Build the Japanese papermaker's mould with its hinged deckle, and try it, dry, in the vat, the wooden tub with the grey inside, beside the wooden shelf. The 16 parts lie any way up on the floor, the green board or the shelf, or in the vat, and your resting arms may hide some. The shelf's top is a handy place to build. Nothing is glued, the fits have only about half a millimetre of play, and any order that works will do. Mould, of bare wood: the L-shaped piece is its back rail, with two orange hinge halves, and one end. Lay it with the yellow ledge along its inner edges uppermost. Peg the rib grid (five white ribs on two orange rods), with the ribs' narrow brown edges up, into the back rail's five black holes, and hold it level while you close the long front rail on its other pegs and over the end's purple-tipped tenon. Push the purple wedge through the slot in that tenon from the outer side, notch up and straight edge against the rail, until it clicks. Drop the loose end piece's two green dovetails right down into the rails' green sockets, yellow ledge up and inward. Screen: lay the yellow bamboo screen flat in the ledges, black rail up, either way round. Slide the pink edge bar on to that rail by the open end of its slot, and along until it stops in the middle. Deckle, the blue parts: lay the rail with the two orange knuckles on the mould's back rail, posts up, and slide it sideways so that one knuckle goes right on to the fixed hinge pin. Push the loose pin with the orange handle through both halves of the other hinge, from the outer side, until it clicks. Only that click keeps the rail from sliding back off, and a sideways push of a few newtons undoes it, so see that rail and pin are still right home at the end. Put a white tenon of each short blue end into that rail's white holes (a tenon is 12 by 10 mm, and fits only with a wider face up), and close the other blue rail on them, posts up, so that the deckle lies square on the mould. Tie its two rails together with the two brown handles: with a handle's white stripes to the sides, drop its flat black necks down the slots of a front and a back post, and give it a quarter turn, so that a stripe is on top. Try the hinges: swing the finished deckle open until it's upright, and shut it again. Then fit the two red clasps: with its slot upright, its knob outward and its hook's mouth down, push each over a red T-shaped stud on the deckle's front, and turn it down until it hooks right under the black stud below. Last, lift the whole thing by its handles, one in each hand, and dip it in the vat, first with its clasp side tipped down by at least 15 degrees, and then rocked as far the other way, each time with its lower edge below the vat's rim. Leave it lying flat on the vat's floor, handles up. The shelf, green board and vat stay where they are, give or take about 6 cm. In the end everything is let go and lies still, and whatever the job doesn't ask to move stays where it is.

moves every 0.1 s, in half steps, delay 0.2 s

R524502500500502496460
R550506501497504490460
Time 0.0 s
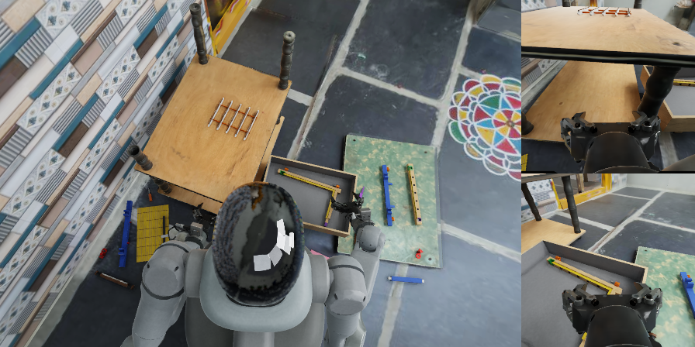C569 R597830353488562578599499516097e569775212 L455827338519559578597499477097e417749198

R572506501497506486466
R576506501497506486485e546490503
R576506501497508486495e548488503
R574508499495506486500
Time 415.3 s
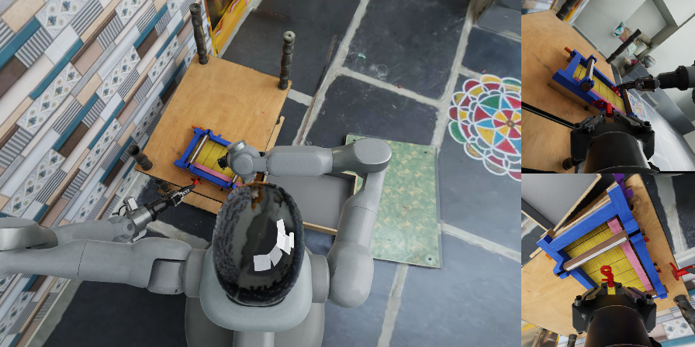C569 R469775370471586541418500443013e582699335 L443774342569535563563429470013e366665268

R496516498
R496516496 Le497506490
R498516496 Le497506490
R498510496
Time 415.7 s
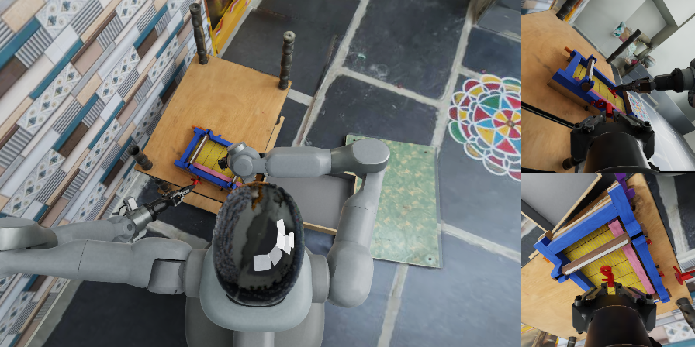C569 R469777370471586541418500443013e581701335 L443774342569535563563429470013e366665268

R498504496
hold
hold
hold
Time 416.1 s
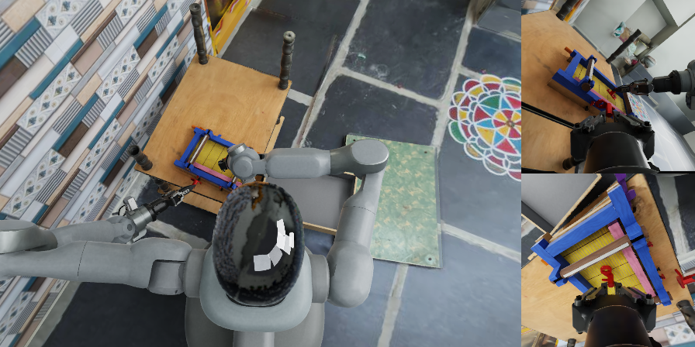C569 R469779370471586541418500443013e581702335 L443774342569535563563429470013e366665266

R498504498
R498508500
R500508500
R500506500
R500504500
R500506500
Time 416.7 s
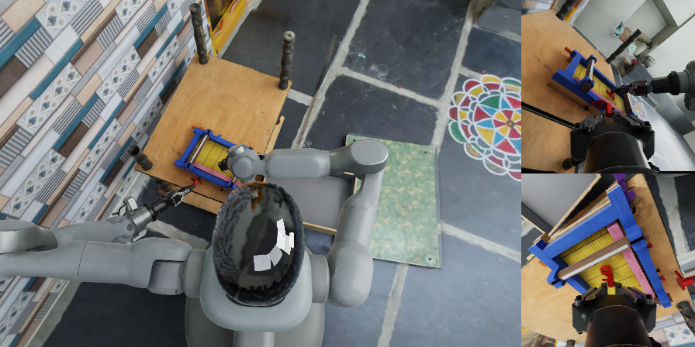C569 R469780370471586541418499443013e581702335 L443774342569535563563429470013e366665266

R500506502
R500506502
hold
hold
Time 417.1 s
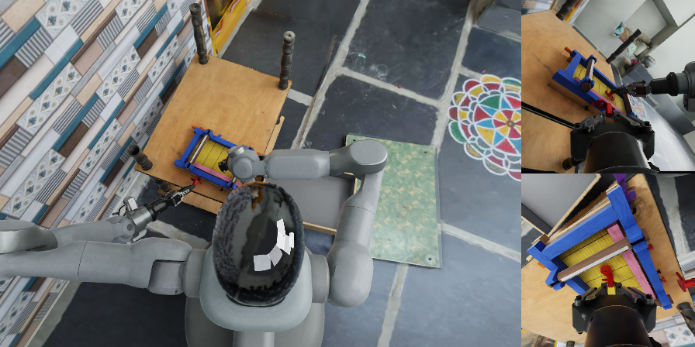C569 R469781370471586541418499443013e581703335 L443774342569535563563429470013e366665266

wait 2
R500500500500500500514
R500500500500500500514
R500500500500500500512
hold
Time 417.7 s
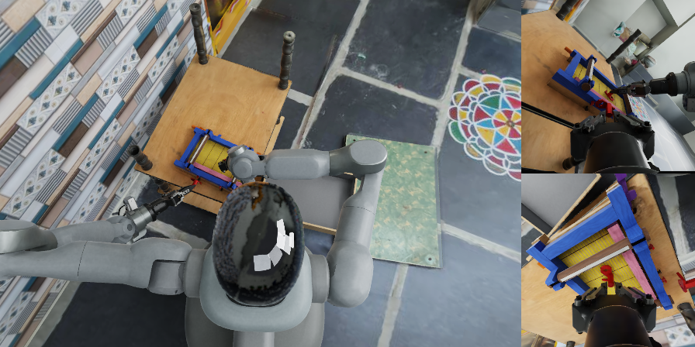C569 R469781370471586541418499443018e581703335 L443774342569535563563429470013e366665266

hold
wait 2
R507480490
R513460481
R512442475494504504500
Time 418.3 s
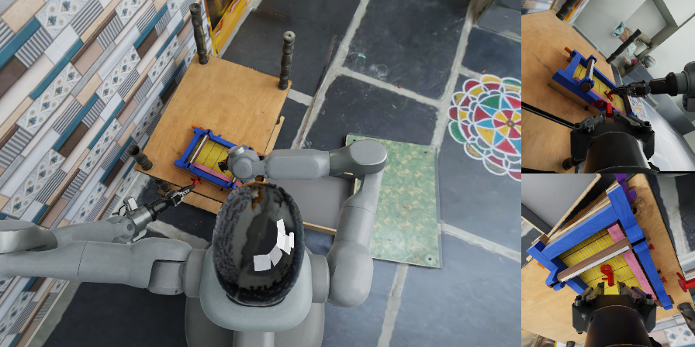C569 R469781369471587541418499443026e581702335 L443774342569535563563429470013e366665266

R508442469488508507500
R492458476481512511474 L498508500
R479478479475514514474 L498514500502500502490
R473488486473516514484 L499532508
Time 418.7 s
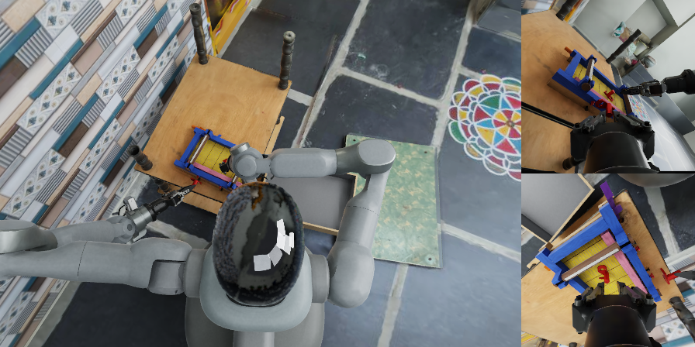C569 R470773363470589535416492446021e584699334 L443774342569534563563429470013e365666267

R465492482471516516500 L501548514
R461494480471516516500 L499532512
R461496478471516514500 L494510506
R460502476473514512500 L496500502
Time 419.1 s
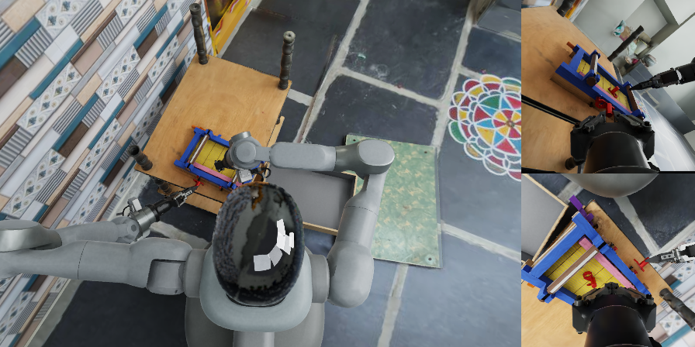C569 R464771357462591518412471461000e582702335 L444781343569534563563429469013e363672268

R465506478477512510500 L496500502
R473506484482508507500
R486510493490504505500
R494516498
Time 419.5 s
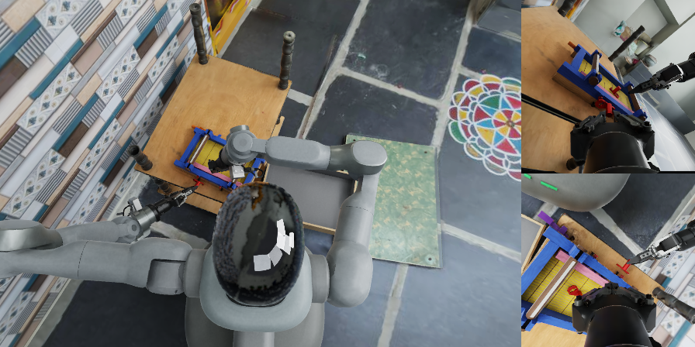C569 R457772353458590507412461474000e580705336 L444781343569534563563429469013e363673268

R498518500
R500518500
R500516498
R500516498
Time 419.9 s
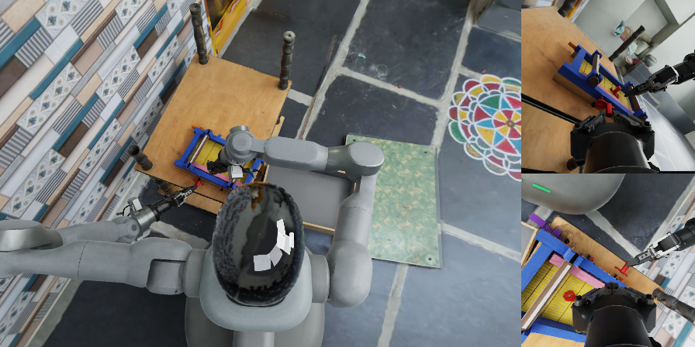C569 R456775352456590505412459476000e579708336 L444781343569535563564429469013e363673268

R500514498
R500510500
R500506500
hold
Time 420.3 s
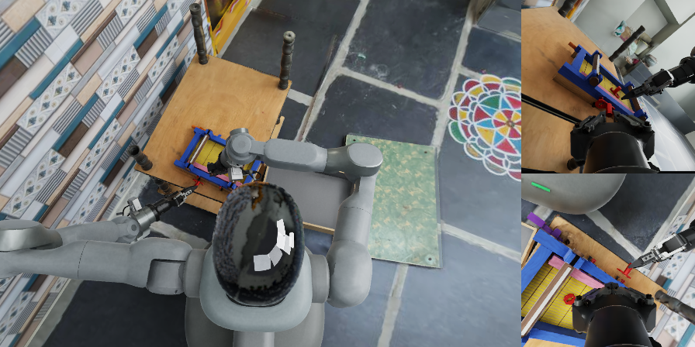C569 R456778352456590505412459476000e579709335 L443781344569535564564429469013e363673268

hold
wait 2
R500506500 L500500504
R500510498 L503502508
R500514498 L503502508498498500490
